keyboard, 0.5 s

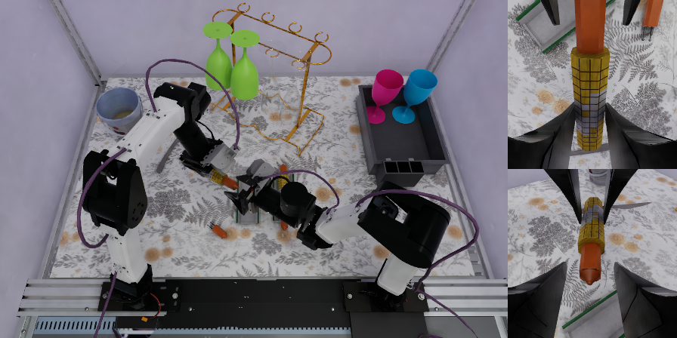R -58 808 422, -83 4 55, 56 0 83, 49. L -130 816 473, 38 89 -25, -57 1 -82, 30. Camera 945, -1 86 50, 100 1 0

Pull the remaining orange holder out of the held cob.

R> a3 r3 s2 e1 l1 x16 L> x15
